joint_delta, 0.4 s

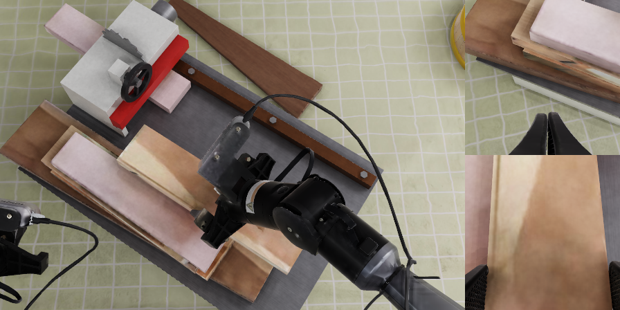R joints 43 97 -81 11 43 -17, 306 40 198, 32 51 -80, 84 -55 -2, 70. L joints 16 52 -52 -23 59 34, 249 296 248, 64 -14 -76, -21 -98 0, 0. Camera 88 11 934, 36 0 -93, 0 -100 0

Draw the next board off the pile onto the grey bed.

R396521471601507338484 L385534483569456393500
